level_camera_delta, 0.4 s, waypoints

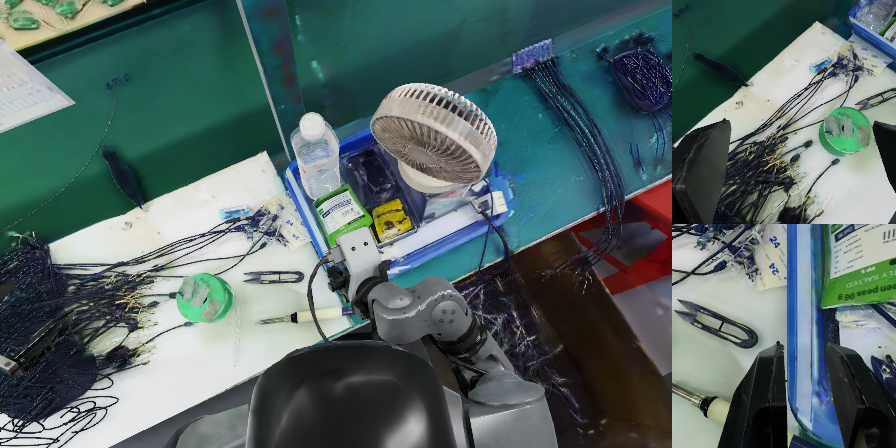R 2 650 94, -45 76 47, 87 27 41, 22. L -343 464 24, 31 61 73, 93 -3 -38, 80. Camera 720, 0 97 25, 100 0 0

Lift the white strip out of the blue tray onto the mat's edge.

R496529508500501497489
